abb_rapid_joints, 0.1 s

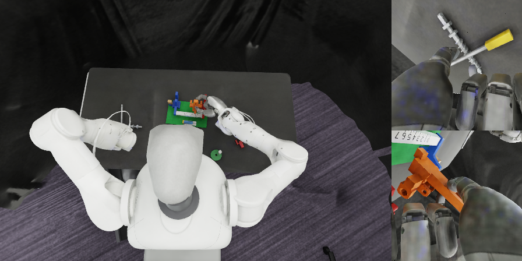R joints 57 -51 7 92 -65 -19 4, 473 -68 123, 10 86 -50, -99 13 3, 14, tips -36 -87 193, -34 -107 192, -17 -77 100, 3 -78 93, 23 -84 83. L joints 133 -30 -86 122 30 -60 -15, 361 314 75, 24 -18 -95, 5 98 -17, 34, tips -46 73 199, -44 116 198, -20 75 101, 1 77 96, 18 80 85. Camera -9 -42 1240, 30 -2 -95, -2 -100 1
T_ROB_R: MoveAbsJ [56.7,-50.6,6.7,91.8,-64.8,-19.3,4.1], vmax, fine, tool0;
T_ROB_R: g_MoveTo 13.7;
T_ROB_R: Set_thumb [-35.5,-87.4,192.9];
T_ROB_R: Set_index [-33.9,-107.4,192.2];
T_ROB_R: Set_middle [-17.2,-77.3,99.8];
T_ROB_R: Set_ring [2.7,-78.4,93.2];
T_ROB_R: Set_little [22.6,-83.7,83.4];
T_ROB_L: MoveAbsJ [132.9,-29.9,-86.0,121.7,30.2,-59.6,-14.8], vmax, fine, tool0;
T_ROB_L: g_MoveTo 33.7;
T_ROB_L: Set_thumb [-46.1,73.4,198.5];
T_ROB_L: Set_index [-43.8,115.7,198.5];
T_ROB_L: Set_middle [-19.7,74.9,100.6];
T_ROB_L: Set_ring [0.8,77.0,95.7];
T_ROB_L: Set_little [18.1,80.3,85.4];

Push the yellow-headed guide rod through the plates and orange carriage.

T_ROB_R: g_MoveTo 0.0;
T_ROB_R: Set_thumb [-35.6,-87.3,192.9];
T_ROB_L: MoveAbsJ [131.8,-24.7,-87.9,121.9,38.7,-59.2,-9.5], vmax, fine, tool0;
T_ROB_L: g_MoveTo 36.5;
T_ROB_L: Set_index [-43.7,115.6,198.4];
T_ROB_L: Set_ring [0.8,76.9,95.7];
T_ROB_L: Set_little [18.0,80.4,85.3];
